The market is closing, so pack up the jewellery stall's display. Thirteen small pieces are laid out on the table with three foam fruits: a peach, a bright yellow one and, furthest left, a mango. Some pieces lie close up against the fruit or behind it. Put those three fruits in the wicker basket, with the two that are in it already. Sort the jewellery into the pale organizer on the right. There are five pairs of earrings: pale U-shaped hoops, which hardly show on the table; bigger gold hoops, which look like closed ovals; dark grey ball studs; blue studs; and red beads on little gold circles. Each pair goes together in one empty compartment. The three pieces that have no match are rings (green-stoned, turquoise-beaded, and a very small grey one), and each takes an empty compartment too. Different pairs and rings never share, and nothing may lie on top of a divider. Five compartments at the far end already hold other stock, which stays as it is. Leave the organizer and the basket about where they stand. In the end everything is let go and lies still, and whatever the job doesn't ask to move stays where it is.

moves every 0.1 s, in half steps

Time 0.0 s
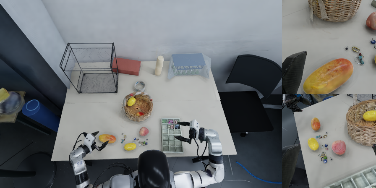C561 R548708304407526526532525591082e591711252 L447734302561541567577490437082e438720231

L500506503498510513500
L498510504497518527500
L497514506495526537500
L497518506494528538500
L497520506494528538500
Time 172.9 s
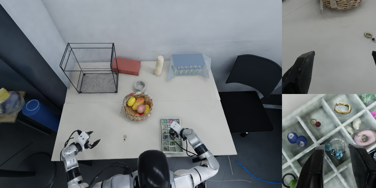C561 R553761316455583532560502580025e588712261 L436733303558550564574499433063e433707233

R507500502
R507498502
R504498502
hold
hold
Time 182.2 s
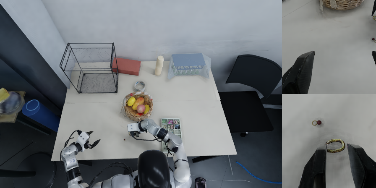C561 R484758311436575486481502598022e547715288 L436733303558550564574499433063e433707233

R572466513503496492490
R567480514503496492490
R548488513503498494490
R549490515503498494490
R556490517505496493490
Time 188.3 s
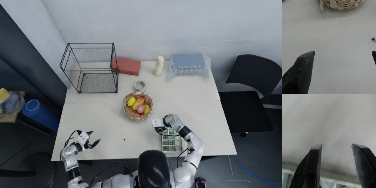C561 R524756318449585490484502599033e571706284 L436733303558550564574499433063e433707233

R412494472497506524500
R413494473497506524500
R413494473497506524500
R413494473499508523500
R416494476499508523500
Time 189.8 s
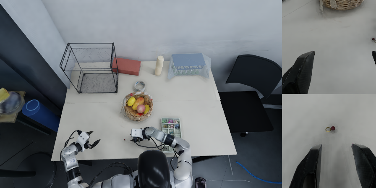C561 R484758304422563495495502600033e558720284 L436733303558550564574499433063e433707233

R476490495501502510500
R478490493500500508500
R478492493500500508500
R479492495500500508500
R485492495501500507500
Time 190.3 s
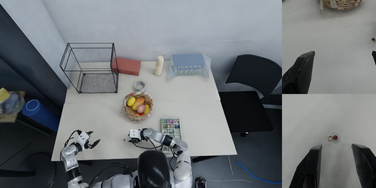C561 R481758303420560496496502600033e556722283 L436733303558550564574499433063e433707233

R490492498
R493492498
R493490498
R493492495
R493490495
R494492497
R496494498
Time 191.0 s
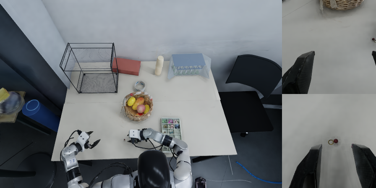C561 R480757303419559496496502600033e556722283 L436733303558550564574499433063e433707233

R497496500
hold
hold
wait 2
R489514499500500500489
R479526498500500500489
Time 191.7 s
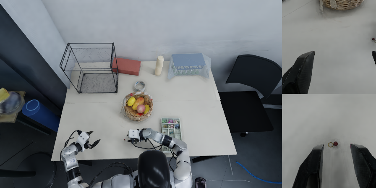C561 R478757303418557496496501600026e555723283 L436733303558550564574499433063e433707233

R479530500500502500493
R489534502
R493530501
R496528501
R497522500
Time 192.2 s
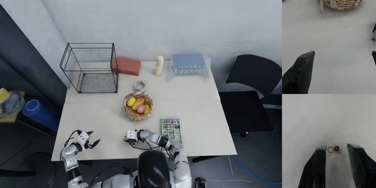C561 R475763303418557497497501600022e551725282 L436733303558550564574499433063e433707233

R499520499
R500522497
R500520497
R503520497
R502518496
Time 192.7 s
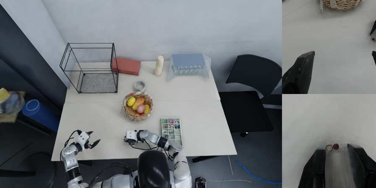C561 R474765303418557497497501600022e550726281 L436733303558550564574499433063e433707233

R502514496
R502510496
R502508496
R502506496
R503506494
R503506494
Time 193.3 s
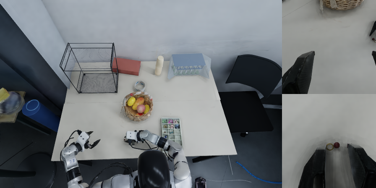C561 R474766303418557497497501600022e549726281 L436733303558550564574499433063e433707233

R502506496
R500504497
R501504499
R503504500
R503504500
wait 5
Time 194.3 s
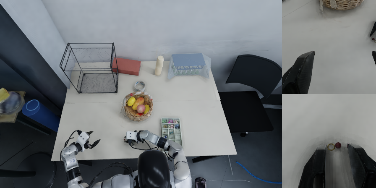C561 R474767303418557497497501600022e549726281 L436733303558550564574499433063e433707233

R501502499499500499478
R501502499499500499478
R501502499499500499486
R501502499499500499486
R501502499499500499486
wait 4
R501470499
R503442500
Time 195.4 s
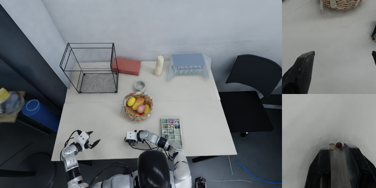C561 R476766302420560496496502600015e551725282 L436733303558550564574499433063e433707233

R528416504500498500490
R547398516504498504490
R566424516
R563452510501498504490
R563470513501498504490
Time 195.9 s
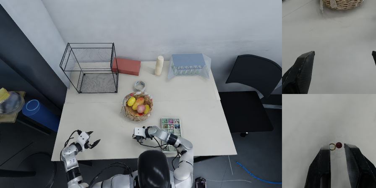C561 R489756305423563496497502600015e562719283 L436733303558550564574499433063e433707233

R566476516503498503490
R569476519504498504490
R566476519504498504490
R566476519507496505490
R568478522507498505490
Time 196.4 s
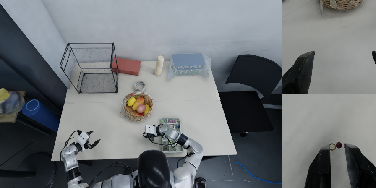C561 R508755308425566494497505600015e574715279 L436733303558550564574499433063e433707233

R570478523508498503490
R572480526507500502490
R571480527507498502490
R572482526507498502490
R577482528507500502490
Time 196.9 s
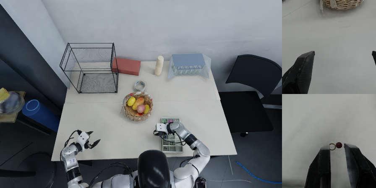C561 R523755311427568494496505600015e580711275 L436733303558550564574499433063e433707233

R578482526508500500490
R578482529507500499490
R574488527507500499490e506502492
R567492526507500499490e502506496
R558494522508500500490
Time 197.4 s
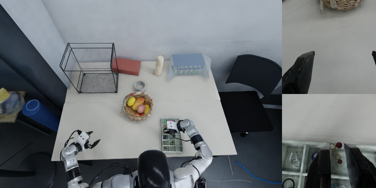C561 R541755314429570494496505600015e582711273 L436733303558550564574499433063e433707233

R543490520508500500490
R525502515507500502490
R512510513507500502490
R508512512507500502490
R508510509507500502490
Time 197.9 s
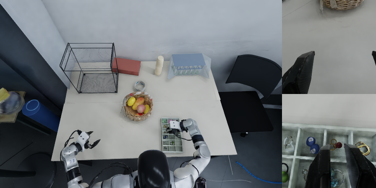C561 R545758316429570494496504600015e581712274 L436733303558550564574499433063e433707233

R505508506507500502490
R503508506
R498506507
R498506507
R500504508
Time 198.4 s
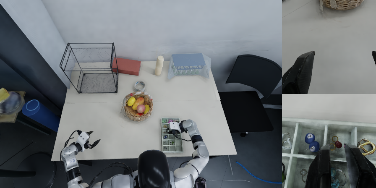C561 R545761316429570494496504600015e580714274 L436733303558550564574499433063e433707233

R501500507
R501498507
R503494506
R503494506
R500492506
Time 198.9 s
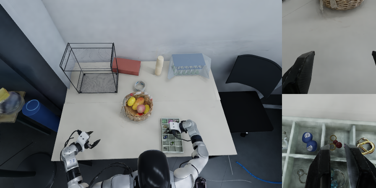C561 R545762316429570495496503600015e579715274 L436733303558550564574499433063e433707233

R500492506
R500494506
R501494504
R501494504
R500496503
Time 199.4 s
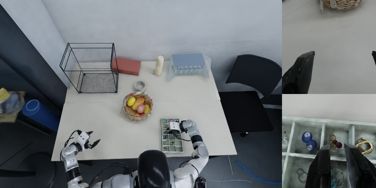C561 R546762316429570495496502600015e579714274 L436733303558550564574499433063e433707233

R500496503
hold
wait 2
R500500500500500500514
R500500500500500500507
hold
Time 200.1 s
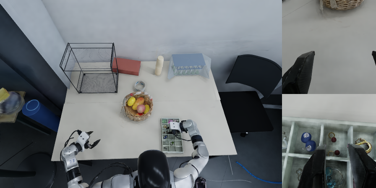C561 R545761316428570496496502600022e579714274 L436733303558550564574499433063e433707233

hold
hold
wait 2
R501478499
R503456497499502499500
R514432479499508496540
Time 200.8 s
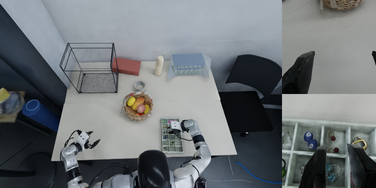C561 R547758316429570497497501600022e581712273 L436733303558550564574499433063e433707233

R520422463499514493540
R532420443499518487540
R529426433496520487528
R518448457499512493515
R497474481500504500505
